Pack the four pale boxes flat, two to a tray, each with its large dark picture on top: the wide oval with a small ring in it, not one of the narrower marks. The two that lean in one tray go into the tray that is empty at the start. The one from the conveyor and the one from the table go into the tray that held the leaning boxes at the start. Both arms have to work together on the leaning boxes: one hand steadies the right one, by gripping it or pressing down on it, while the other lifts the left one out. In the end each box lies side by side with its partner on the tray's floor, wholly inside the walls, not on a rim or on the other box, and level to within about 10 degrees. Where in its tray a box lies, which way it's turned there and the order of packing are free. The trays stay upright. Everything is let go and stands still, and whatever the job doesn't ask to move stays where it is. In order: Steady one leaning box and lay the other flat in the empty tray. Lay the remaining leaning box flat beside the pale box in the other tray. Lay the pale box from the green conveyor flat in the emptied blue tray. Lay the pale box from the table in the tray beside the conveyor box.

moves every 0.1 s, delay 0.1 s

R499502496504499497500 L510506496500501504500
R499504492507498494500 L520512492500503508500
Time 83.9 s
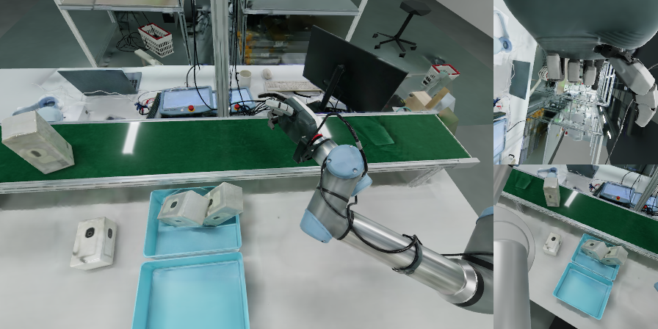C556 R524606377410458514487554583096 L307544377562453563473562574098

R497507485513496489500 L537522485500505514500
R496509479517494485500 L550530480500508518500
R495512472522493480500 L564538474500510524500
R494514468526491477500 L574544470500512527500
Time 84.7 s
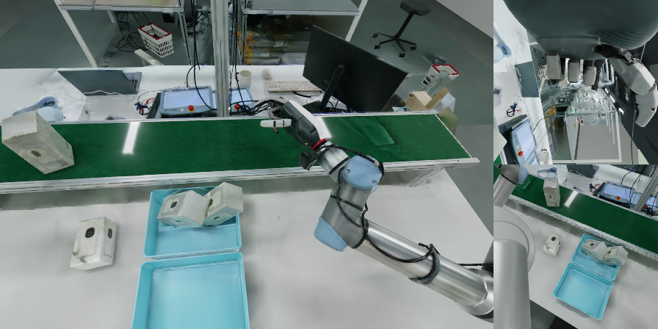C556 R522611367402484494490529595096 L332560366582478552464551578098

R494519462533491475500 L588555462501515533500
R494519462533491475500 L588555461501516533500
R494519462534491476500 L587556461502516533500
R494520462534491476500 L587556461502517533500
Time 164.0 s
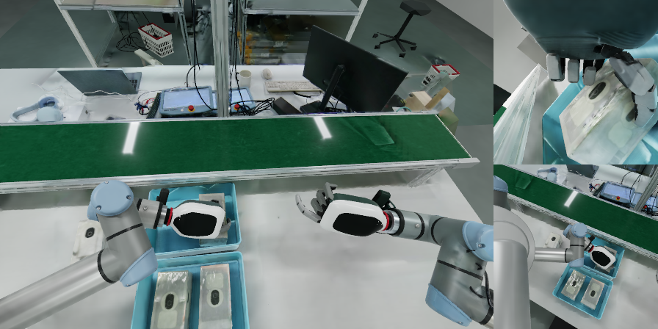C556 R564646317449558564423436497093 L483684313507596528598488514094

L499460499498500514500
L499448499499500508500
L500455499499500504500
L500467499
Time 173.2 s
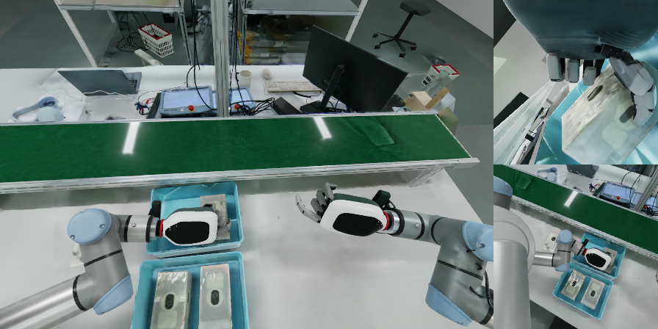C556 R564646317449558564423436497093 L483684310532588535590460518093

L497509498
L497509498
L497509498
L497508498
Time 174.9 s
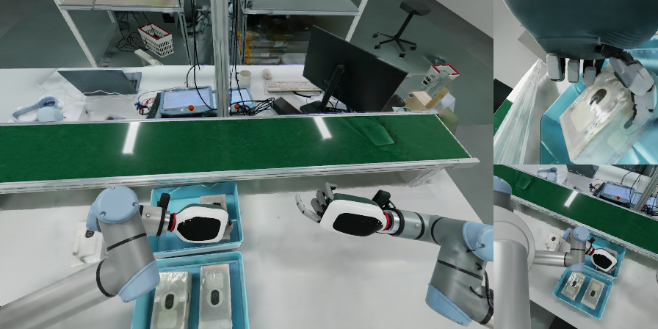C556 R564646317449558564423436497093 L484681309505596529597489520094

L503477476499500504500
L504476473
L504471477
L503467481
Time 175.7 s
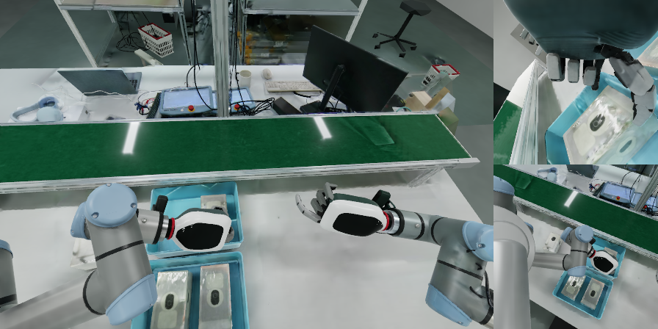C556 R564646317449558564423436497093 L485670300502596528598492520094

L501497500
hold
hold
L500502501
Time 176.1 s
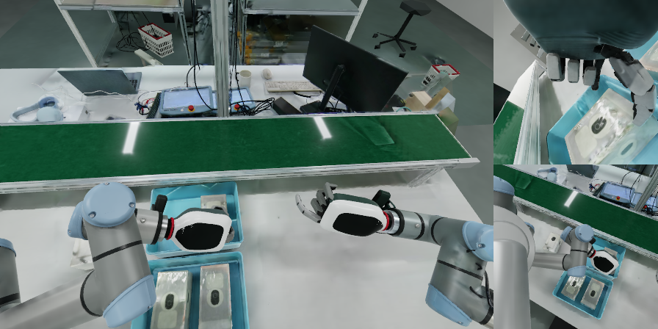C556 R564646317449558564423436497093 L485668300502596528598492520094

L499503501
L499503501
L499502501
L498502501
hold
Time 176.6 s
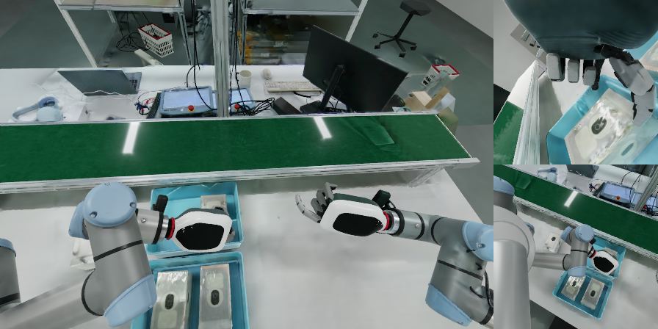C556 R564646317449558564423436497093 L485669300502596528598492520094

hold
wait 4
L491492499
L481485499499501499500
L460481498
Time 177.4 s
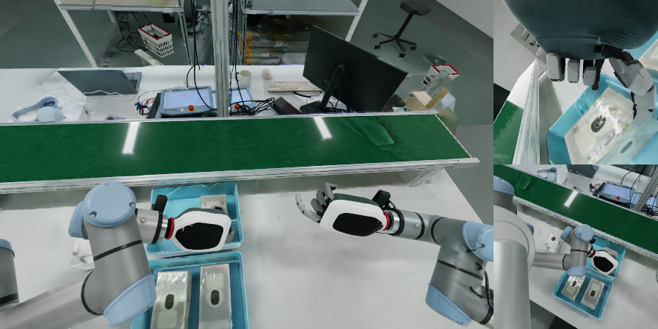C556 R564646317449558564423436497093 L484668300501596528598492520094

L441481497498502499500
L421481496
L407483495498501500500
L397485494
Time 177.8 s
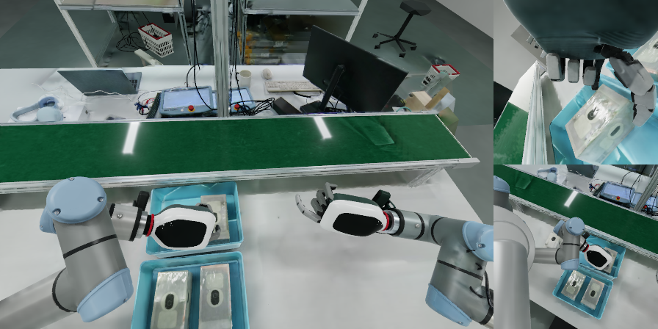C556 R564646317449558564423436497093 L469664300502596527598492519094

L391487493498500502500
L389490493
L387493492499499503500
L387497491500499503500
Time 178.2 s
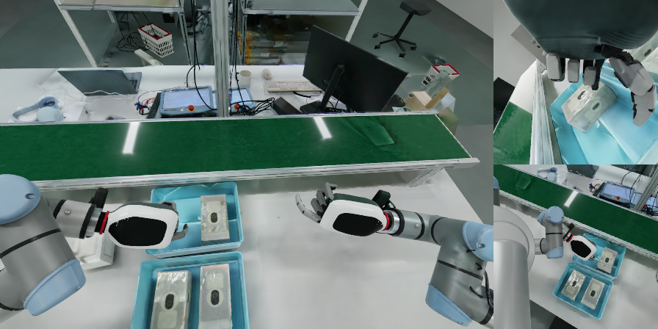C556 R564646317449558564423436497093 L446662300501597526598493519094

L386501490500499504500
L387506489501499504500
L387511489501499504500
L393516489501498504500
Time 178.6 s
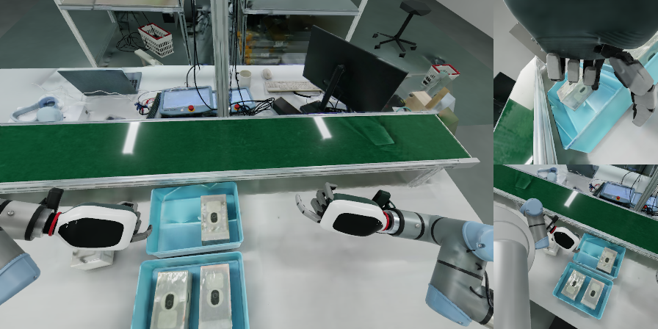C556 R564646317449558564423436497094 L419662298498597526598496520094

L399518489501498504500
L414519490500498503500
L427519491
L449514494
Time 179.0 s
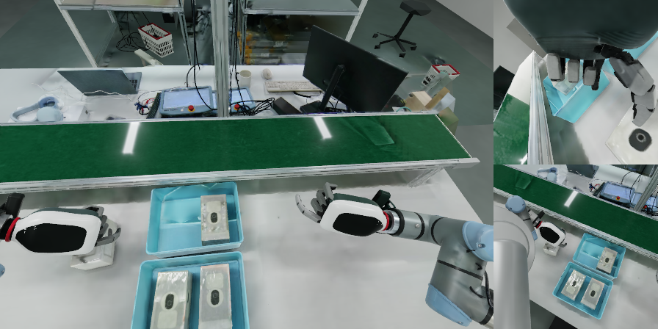C556 R564646317449558564423436497094 L393666296495596527598499522094

L468510496
L482506497
L491503498
L496502499
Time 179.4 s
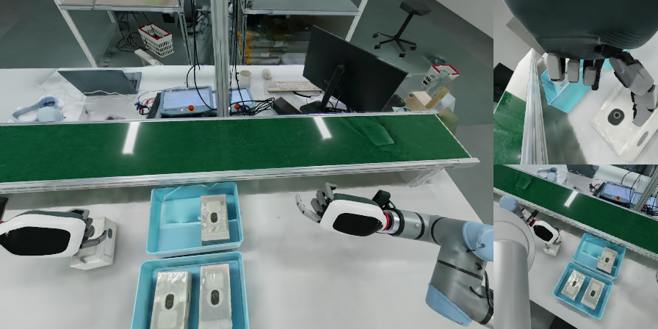C556 R564646317449558564423436497094 L385668295494596527597500522094

L498501499
hold
hold
hold
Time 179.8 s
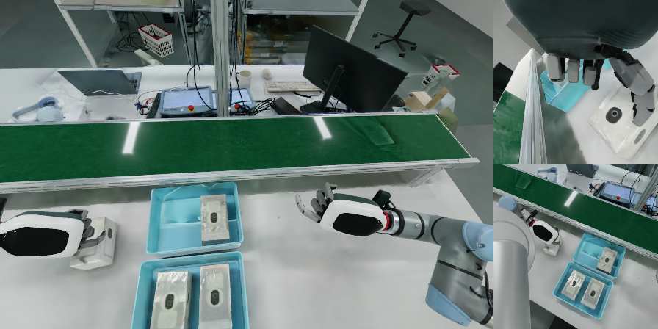C556 R564646317449558564423436497094 L384669295494596526597500522094

hold
L499509499501500499500
L497518497501499499500
L497528497
L498535498
L499537499
L500538499
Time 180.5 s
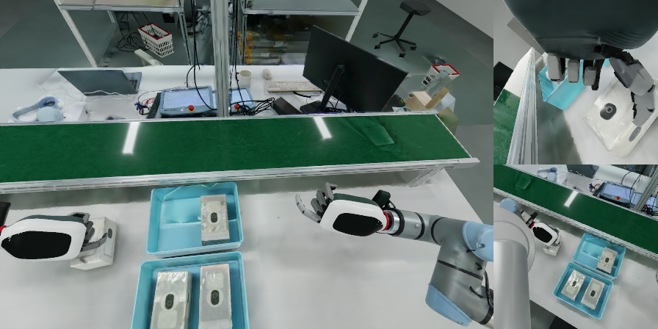C556 R564646317449558564423436497094 L384674294495596527597499523094

L500528500
L500519500
L500511500
L501506500
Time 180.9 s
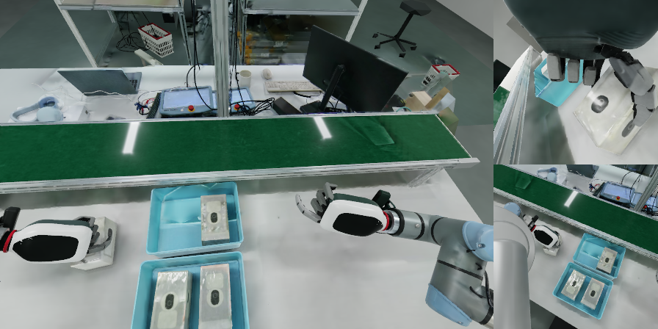C556 R564646317449558564423436497094 L383681294495596527597499523094

L501503500
hold
hold
hold
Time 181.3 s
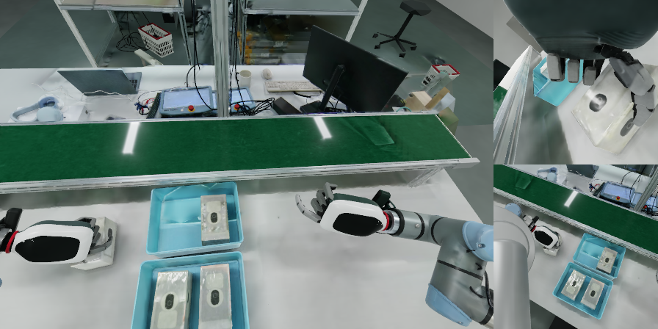C556 R564646317449558564423436497094 L384683294495596527597499523094

hold
hold
L500499500500500500460
L500499500500500500460
L500499500500500500460
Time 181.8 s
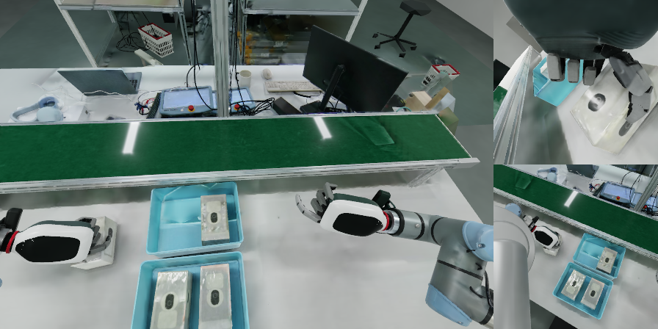C556 R564646317449558564423436497094 L384683294495596527597499523076

L500499500500500500460
L500499500500500500460
L500499500500500500460
L500491500
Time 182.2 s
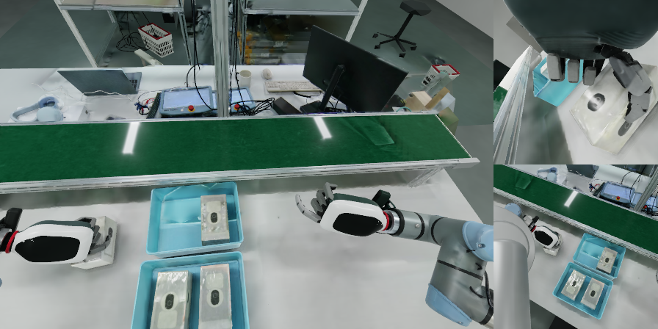C556 R564646317449558564423436497094 L384682294495596527597499523076

L500482500
L507469502
L514458504499501501490
L529448508
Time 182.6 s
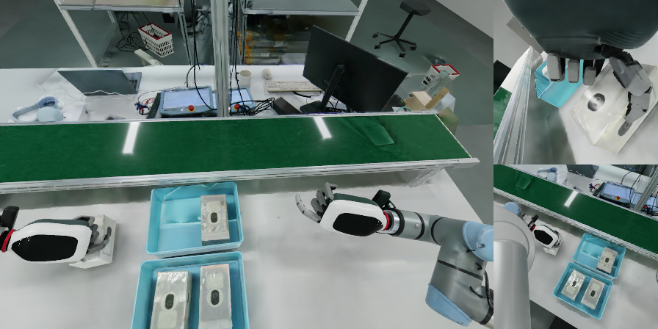C556 R564646317449558564423436497094 L384679294495596527597499523076

L543440513499503501490
L557438516499504500490
L567437519498504500490
L576441522499504499490
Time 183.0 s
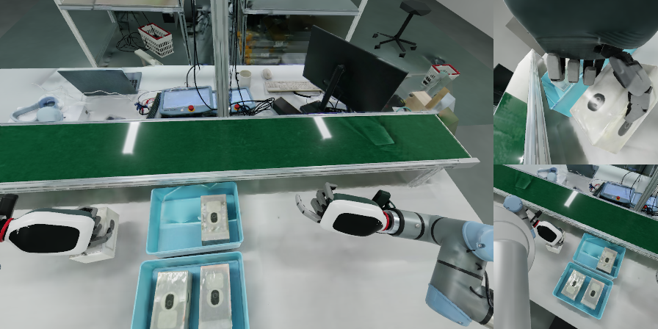C556 R564646317449558564423436497094 L395663298495596526598500521076

L582446523499504499490
L588456525500504498490
L593465526500505498490
L596478527501505498490
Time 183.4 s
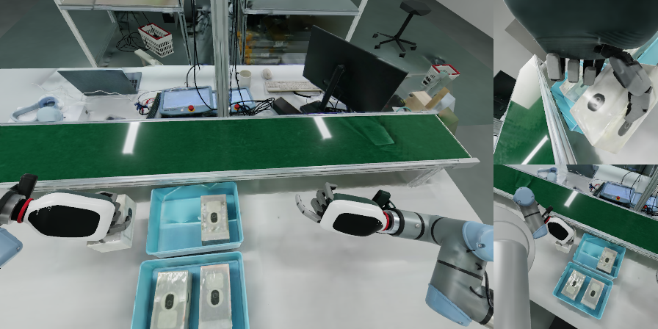C556 R564646317449558564423436497094 L412652303496597526598499518076

L598488528501504499490
L593499526501503500490
L587507524
L574513520501502501490
